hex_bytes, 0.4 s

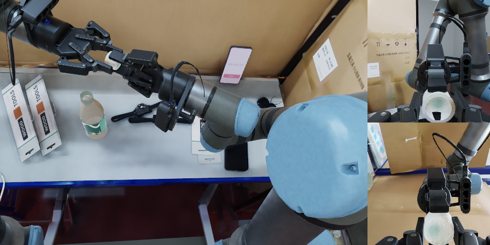R -69 497 379, -93 0 37, 0 -100 0, 36. L -75 496 381, 93 -1 -37, -37 0 -93, 44. Camera 825, 14 89 44, 99 -16 0

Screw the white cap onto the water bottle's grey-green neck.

7FA8026918678167DCFFF7EA85F7468C27807F800B
